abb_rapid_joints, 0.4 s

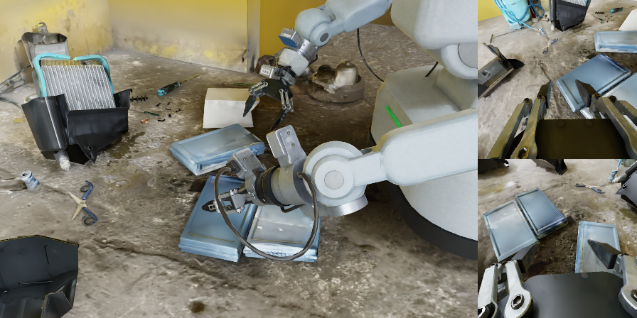R joints -85 55 13 107 5 -25 -21, 350 -135 153, 52 45 -73, 70 -71 6, 96. L joints 76 -53 -21 -87 -11 5 32, 454 221 161, 63 -53 -57, -69 -72 -10, 49. Camera 424 926 691, -2 -85 -52, -100 3 0
T_ROB_R: MoveAbsJ [-85.0,54.7,12.9,106.9,4.6,-25.3,-20.8], vmax, fine, tool0;
T_ROB_R: g_MoveTo 96.0;
T_ROB_L: MoveAbsJ [75.7,-53.2,-20.9,-87.2,-10.5,4.7,31.5], vmax, fine, tool0;
T_ROB_L: g_MoveTo 48.5;

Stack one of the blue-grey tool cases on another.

T_ROB_R: MoveAbsJ [-68.3,54.2,1.9,95.3,-0.5,-24.8,-33.1], vmax, fine, tool0;
T_ROB_R: g_MoveTo 88.7;
T_ROB_L: MoveAbsJ [60.2,-50.4,-11.0,-74.4,-4.6,4.0,45.3], vmax, fine, tool0;
T_ROB_L: g_MoveTo 20.5;
